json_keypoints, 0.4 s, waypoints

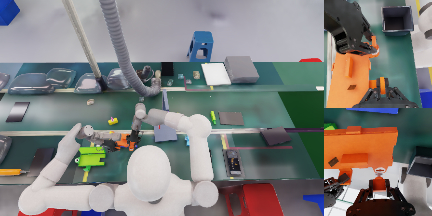R 310 143 199, -46 27 -85, -7 -96 -27, 25. L 293 232 193, -5 -54 -84, -100 6 3, 8. Camera -97 -16 1244, 55 -3 -84, -4 -100 2
{"right": {"points": [365.4, 110.6, 300.4, 311.6, 164.5, 204.9, 308.6, 121.2, 192.8]}, "left": {"points": [299.2, 296.4, 293.6, 278.7, 232.3, 193.3, 306.6, 230.7, 192.5]}}

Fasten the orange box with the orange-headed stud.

{"right": {"points": [367.1, 108.9, 296.7, 313.3, 150.5, 197.3, 311.9, 130.8, 191.9]}, "left": {"points": [299.2, 296.4, 293.6, 282.8, 232.1, 193.2, 302.7, 230.9, 192.7]}}
